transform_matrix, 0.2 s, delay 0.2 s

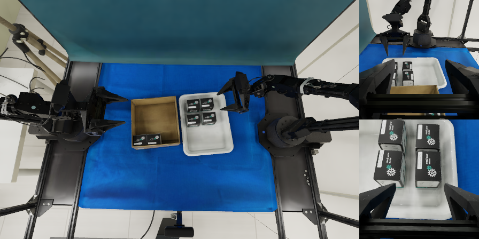R 129 -183 96, -11 75 -66, 99 13 -1, 69. L 3 181 294, 2 -100 0, -100 -2 5, 70. Camera -172 -2 802, 28 1 -96, 3 -100 0
right matrix: -0.079 0.991 -0.107 0.129 0.651 0.133 0.747 -0.183 0.755 -0.011 -0.656 0.096; gripper: 0.069
left matrix: 0.055 -0.998 0.023 0.003 0.001 -0.023 -1.000 0.181 0.999 0.055 0.000 0.294; gripper: 0.070

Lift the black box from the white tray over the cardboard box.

right matrix: -0.078 0.992 -0.102 0.131 0.647 0.128 0.752 -0.176 0.759 -0.008 -0.652 0.091
left matrix: 0.054 -0.998 0.023 0.003 0.002 -0.023 -1.000 0.181 0.999 0.054 0.001 0.294
